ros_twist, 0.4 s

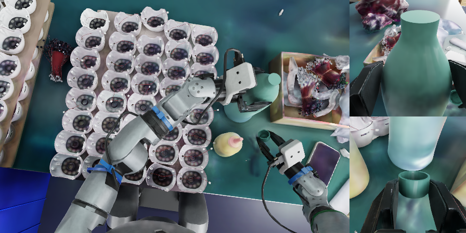R 280 -261 57, 74 54 -40, 62 -78 9, 30. L 369 -197 195, 25 -96 -15, -97 -26 1, 71. Camera 158 14 714, 22 -3 -98, 12 -99 6

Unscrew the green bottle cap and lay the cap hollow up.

right_twist: {linear: {x: -0.005, y: -0.005, z: -0.019}, angular: {x: 0.07, y: 0.06, z: -0.06}}
right_gripper: {position: 0.015}
left_twist: {linear: {x: 0.000, y: 0.000, z: 0.000}, angular: {x: 0.00, y: 0.00, z: 0.00}}
left_gripper: {position: 0.055}
